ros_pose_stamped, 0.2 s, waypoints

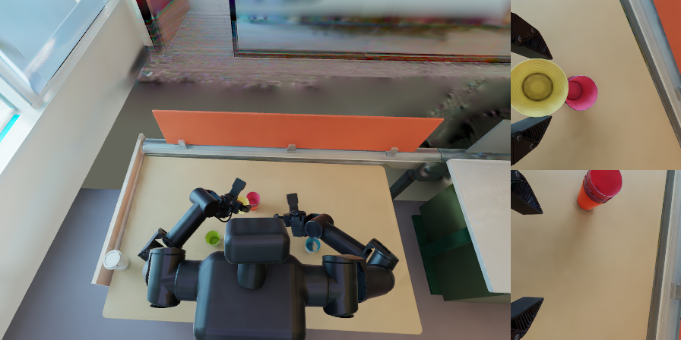R 398 -148 166, 49 10 -87, 18 -98 0, 103. L 432 85 207, 42 -24 -87, -50 -87 0, 76. Camera -85 -21 1481, 49 3 -87, 5 -100 -1
right_pose: {position: {x: 0.3979, y: -0.1483, z: 0.1661}, orientation: {x: -0.962, y: -0.089, z: -0.258, w: 0.026}}
right_gripper: {position: 0.1029}
left_pose: {position: {x: 0.4322, y: 0.0852, z: 0.2070}, orientation: {x: 0.935, y: -0.252, z: 0.242, w: 0.064}}
left_gripper: {position: 0.0761}

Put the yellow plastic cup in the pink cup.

right_pose: {position: {x: 0.3978, y: -0.1482, z: 0.1662}, orientation: {x: -0.962, y: -0.089, z: -0.258, w: 0.027}}
right_gripper: {position: 0.1026}
left_pose: {position: {x: 0.4618, y: 0.0628, z: 0.2353}, orientation: {x: 0.932, y: -0.250, z: 0.252, w: 0.067}}
left_gripper: {position: 0.0637}
